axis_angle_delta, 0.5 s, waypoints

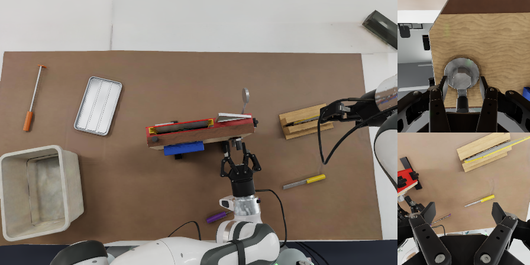R 548 -360 358, -5 -3 -100, -13 -99 4, 88. L 498 -127 175, 99 15 1, -15 99 2, 52. Camera 451 16 885, 13 -3 -99, -1 -100 3

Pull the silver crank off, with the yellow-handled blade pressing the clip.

right gripper: 8.8
left position: 0.7 -0.2 -0.5; rotation: -0.32 0.72 -0.61 1.4; gripper: 1.2
